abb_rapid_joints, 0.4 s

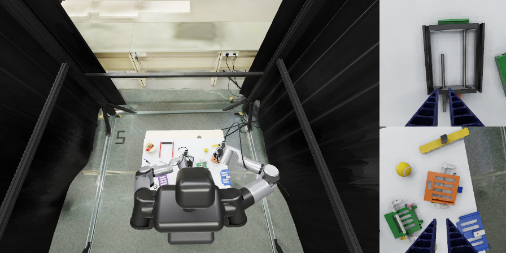R joints -46 -72 57 -121 -55 72 -16, 332 -268 190, 26 -5 -97, -19 -98 0, 16. L joints -43 23 -67 -93 28 78 24, 297 24 60, 23 -6 -97, -19 -98 1, 16. Camera 40 -1 1440, 42 -1 -91, -2 -100 1
T_ROB_R: MoveAbsJ [-45.6,-72.5,57.4,-121.0,-54.7,72.4,-15.6], vmax, fine, tool0;
T_ROB_R: g_MoveTo 15.9;
T_ROB_L: MoveAbsJ [-42.8,23.3,-67.3,-92.9,27.7,78.0,24.4], vmax, fine, tool0;
T_ROB_L: g_MoveTo 16.0;

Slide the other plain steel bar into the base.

T_ROB_R: g_MoveTo 15.6;
T_ROB_L: MoveAbsJ [-43.0,22.2,-67.5,-90.4,27.3,77.3,24.4], vmax, fine, tool0;
T_ROB_L: g_MoveTo 14.6;
